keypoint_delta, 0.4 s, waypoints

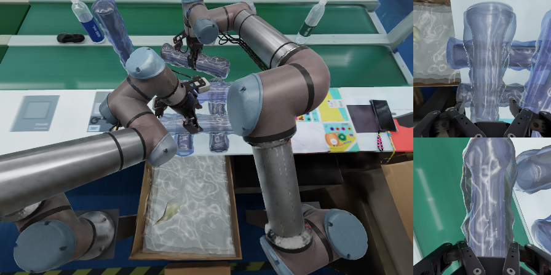R -34 690 660, 1 100 -1, -32 -1 -95, 62. L -8 595 305, 42 91 1, -3 0 100, 88. Camera 743, 2 93 36, 100 -3 0

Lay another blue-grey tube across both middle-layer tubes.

R500464500485499462511500539 L500463500500499500500499500
